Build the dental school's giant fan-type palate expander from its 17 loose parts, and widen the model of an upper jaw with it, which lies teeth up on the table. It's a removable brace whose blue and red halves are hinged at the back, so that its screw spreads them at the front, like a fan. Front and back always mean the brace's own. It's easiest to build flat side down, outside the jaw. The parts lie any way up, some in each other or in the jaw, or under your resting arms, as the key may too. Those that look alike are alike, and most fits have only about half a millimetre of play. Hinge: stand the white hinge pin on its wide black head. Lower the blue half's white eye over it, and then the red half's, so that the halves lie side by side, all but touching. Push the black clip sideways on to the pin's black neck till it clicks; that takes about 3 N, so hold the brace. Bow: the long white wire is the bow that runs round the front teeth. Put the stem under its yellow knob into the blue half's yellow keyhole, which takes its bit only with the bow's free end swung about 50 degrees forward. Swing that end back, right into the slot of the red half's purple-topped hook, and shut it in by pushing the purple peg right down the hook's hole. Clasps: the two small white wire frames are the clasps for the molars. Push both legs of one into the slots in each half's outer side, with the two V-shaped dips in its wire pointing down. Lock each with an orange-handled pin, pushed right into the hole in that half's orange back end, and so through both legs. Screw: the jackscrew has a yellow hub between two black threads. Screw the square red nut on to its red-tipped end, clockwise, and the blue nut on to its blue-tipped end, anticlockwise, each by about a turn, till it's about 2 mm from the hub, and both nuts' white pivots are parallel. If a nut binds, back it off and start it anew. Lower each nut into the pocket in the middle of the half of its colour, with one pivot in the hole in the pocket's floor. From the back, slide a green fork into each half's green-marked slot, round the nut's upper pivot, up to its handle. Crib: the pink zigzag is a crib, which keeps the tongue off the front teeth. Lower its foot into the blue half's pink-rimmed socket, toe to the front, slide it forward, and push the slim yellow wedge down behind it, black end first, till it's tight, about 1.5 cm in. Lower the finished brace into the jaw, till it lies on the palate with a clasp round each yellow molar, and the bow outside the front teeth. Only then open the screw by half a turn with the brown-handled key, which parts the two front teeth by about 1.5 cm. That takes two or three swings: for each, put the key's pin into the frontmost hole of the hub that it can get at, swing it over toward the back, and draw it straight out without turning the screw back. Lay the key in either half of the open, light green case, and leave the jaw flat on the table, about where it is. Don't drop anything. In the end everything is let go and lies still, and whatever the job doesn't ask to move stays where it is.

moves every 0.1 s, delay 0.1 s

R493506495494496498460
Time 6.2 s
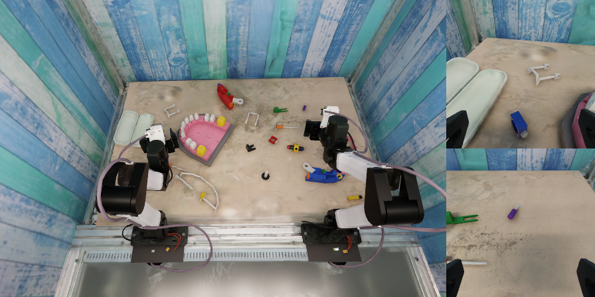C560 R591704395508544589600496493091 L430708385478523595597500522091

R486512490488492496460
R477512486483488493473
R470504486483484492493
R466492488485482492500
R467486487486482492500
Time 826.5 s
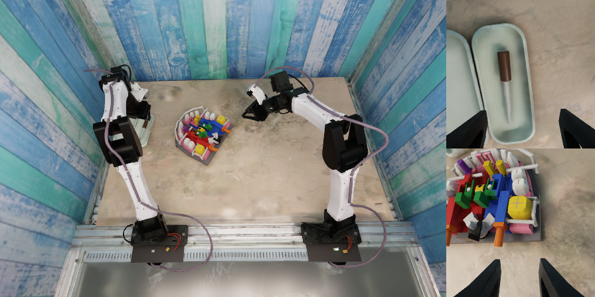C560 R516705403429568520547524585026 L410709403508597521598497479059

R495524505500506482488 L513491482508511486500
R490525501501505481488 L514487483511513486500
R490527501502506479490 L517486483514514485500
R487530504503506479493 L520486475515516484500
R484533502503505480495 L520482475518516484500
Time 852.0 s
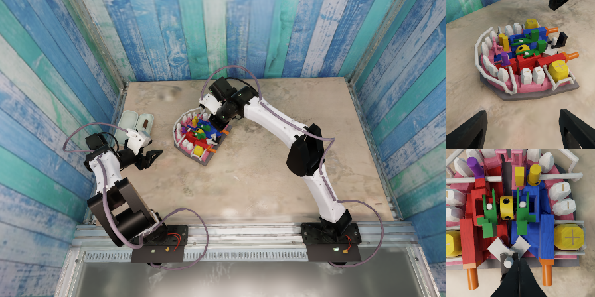C560 R485703391459587527554500584000 L434697361562547563571501430059

R499498501
R499496501
R499496501
R499496501
R504487497
R509477493
R523468485501499501540
R537458477501499502540
R547453472502499502540
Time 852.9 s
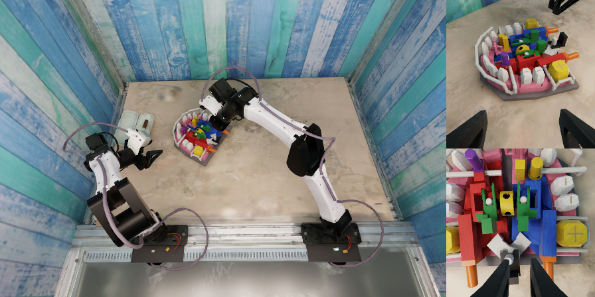C560 R491703387462589524554500584043 L434697361562547563571501430059

R545448474504499505540
R540454476504498505540
R534466477503498505523
R529475480502498504508
R525479482501498504500
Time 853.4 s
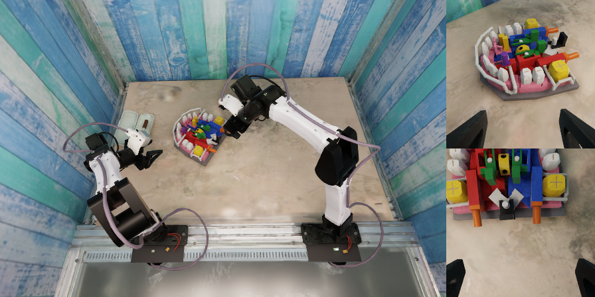C560 R506693380462589526554499584090 L434697361562547563571501430059

R520477485502498505500
R517477486502498505500
R514478486502499505500
R512479487502499504500
R511481488502499504500
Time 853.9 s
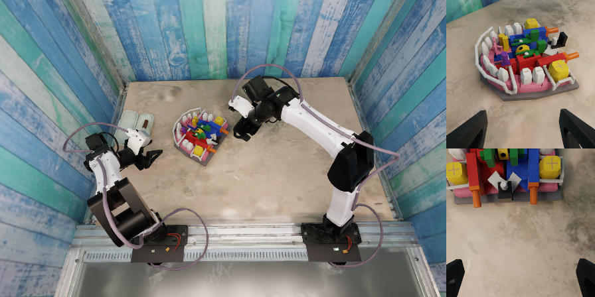C560 R512690377461588526554499584090 L434697361562547563571501430059

R511482488502499504500
R512483488502499504500
R512482488502499504500
R509482490502499504500
R506483491502499504500
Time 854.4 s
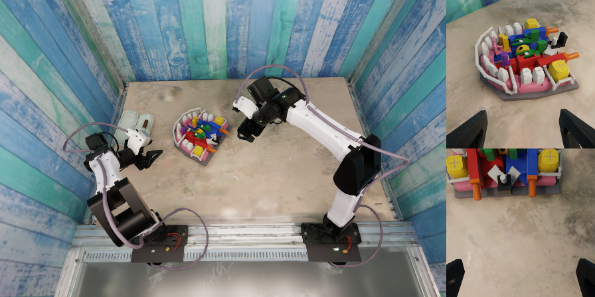C560 R516689376461588527555499584090 L434697361562547563571501430059

R504485491501499504500
R504487491501499504500
R504487491501499504500
R504486492501499503500
R503485494502499503500
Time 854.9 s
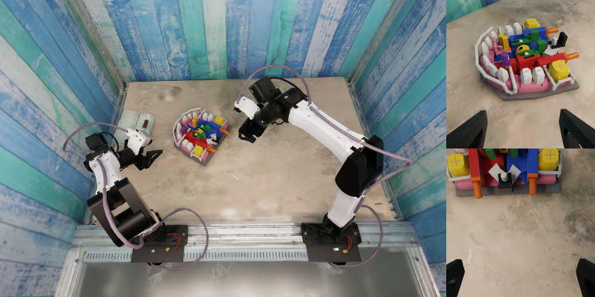C560 R516688374460588527555499584090 L434697361562547563571501430059

R501490496
R501497498
R501502499
R501504499
R501504499
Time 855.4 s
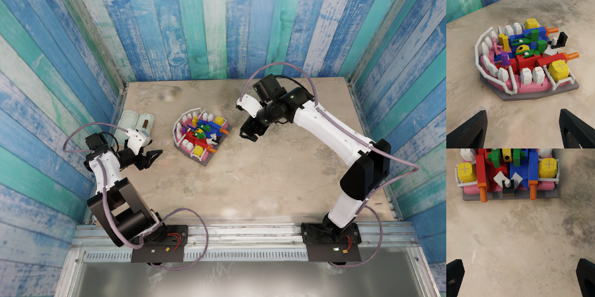C560 R517684374458586528554499584090 L434697361562547563571501430059

R501504499
R500504500
R500503500
R500503500
R500503500
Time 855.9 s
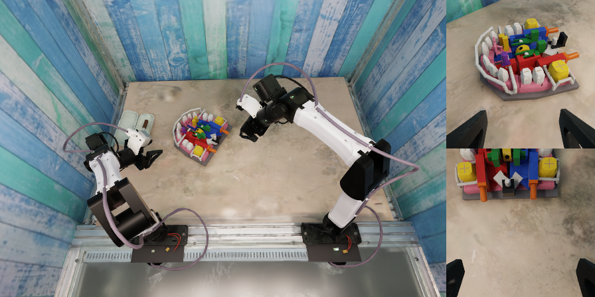C560 R517684374458586528554499584090 L434697361562547563571501430059

R500503500
R500503500
R500503500
R500503500
R500502500
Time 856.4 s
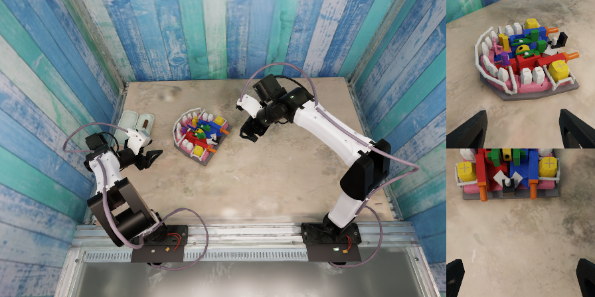C560 R517685374458586528554499584090 L434697361562547563571501430059

R500502500
done
